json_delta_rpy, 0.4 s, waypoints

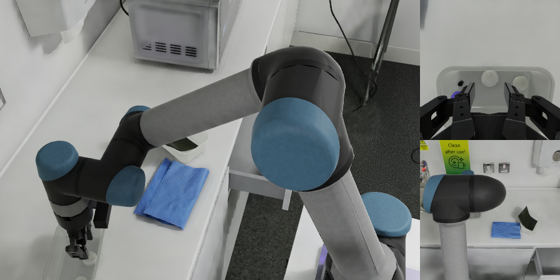R 593 184 68, 0 0 -100, -31 95 0, 42. Camera 128 665 1041, 23 -65 -72, -94 -33 0

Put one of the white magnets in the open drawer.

{"arm": {"position": {"x": -0.6, "y": 0.8, "z": -46.2}, "rotation": {"roll": 0.4, "pitch": -0.1, "yaw": -0.5}}}
